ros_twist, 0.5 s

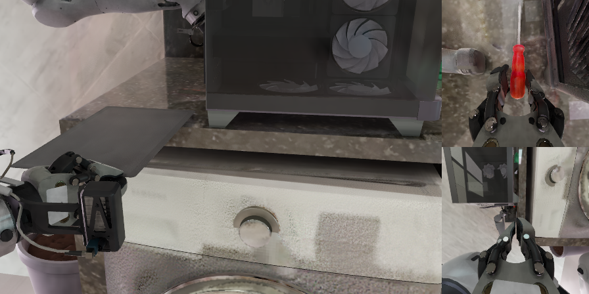R 273 -271 15, 80 60 -1, 0 -1 -100, 2. L 575 243 41, 59 -30 -75, -44 -90 1, 31. Camera 293 -827 260, 19 91 -36, 98 -21 0

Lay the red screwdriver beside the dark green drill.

right_twist: {linear: {x: 0.067, y: 0.232, z: -0.005}, angular: {x: 0.00, y: 0.00, z: 0.00}}
right_gripper: {position: 0.000}
left_twist: {linear: {x: -0.068, y: 0.107, z: -0.035}, angular: {x: 0.01, y: 0.01, z: 0.06}}
left_gripper: {position: 0.015}
